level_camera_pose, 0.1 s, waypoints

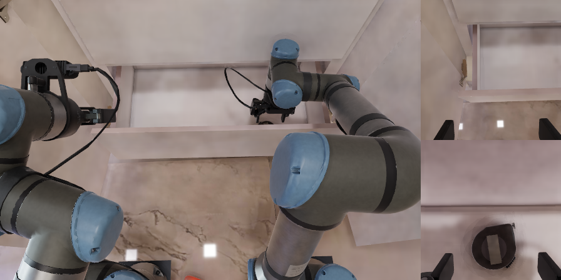R 207 958 476, 0 97 -25, -100 -1 -2, 87. L -270 574 299, 0 88 47, 100 -1 1, 88. Camera 1170, -1 92 39, 100 1 0
R552740369500597475400499498087 L433644325500588547600499501088

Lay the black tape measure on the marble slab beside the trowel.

R551747369500596472400499498087
